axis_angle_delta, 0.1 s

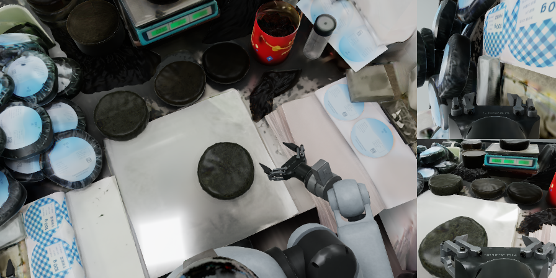R 299 -328 183, 77 25 -59, 29 -96 -3, 102. L 353 572 81, 89 0 -45, -45 -12 -88, 65. Camera 78 -15 1277, 30 -13 -95, -40 -92 0

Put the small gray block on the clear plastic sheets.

left position: 0.6 0.0 -0.4; rotation: 0.30 -0.66 -0.69 0.1; gripper: 6.4
